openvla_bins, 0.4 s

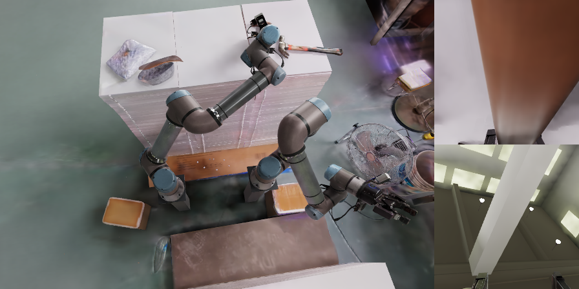R 682 254 859, 59 43 -68, 81 -27 53, 62. L 245 -585 1301, 6 -41 91, -100 -8 3, 35. Camera 2097, 0 -38 -92

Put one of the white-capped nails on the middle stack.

128 128 128 128 128 128 181 126 136 97 126 127 126 151
